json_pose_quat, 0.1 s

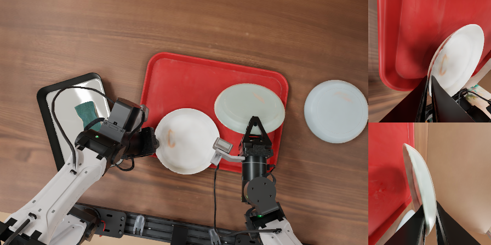R 332 -129 130, 97 11 -20, 20 6 98, 14. L 233 110 37, 4 -47 -88, 34 -82 46, 8. Camera 260 31 842, 6 1 -100, 18 -98 0
{"right": {"position": [0.332, -0.129, 0.130], "rotation": [0.431, 0.506, 0.588, 0.461], "gripper": 0.014}, "left": {"position": [0.233, 0.110, 0.037], "rotation": [0.243, 0.954, 0.172, -0.022], "gripper": 0.008}}

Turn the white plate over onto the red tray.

{"right": {"rotation": [0.432, 0.506, 0.588, 0.460], "gripper": 0.000}, "left": {"position": [0.231, 0.111, 0.035], "rotation": [0.241, 0.954, 0.174, -0.021]}}
